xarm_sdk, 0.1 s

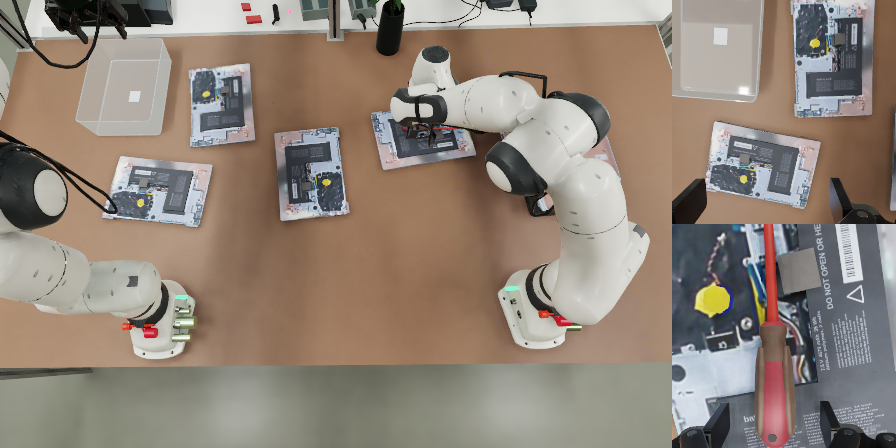R 566 -233 31, -1 1 -100, -100 4 1, 70. L 561 543 469, -2 -3 -100, 8 -100 3, 89. Camera -151 20 1221, 31 0 -95, -3 -100 -1
right.set_servo_cartesian([566.4, -232.9, 31.1, 179.5, 0.4, -92.6])
right.set_gripper_position(673)
left.set_servo_cartesian([561.0, 542.8, 469.0, 178.4, 1.3, 4.3])
left.set_gripper_position(850)

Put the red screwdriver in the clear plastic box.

right.set_servo_cartesian([568.2, -234.6, 32.7, 179.8, 0.1, -92.6])
right.set_gripper_position(670)
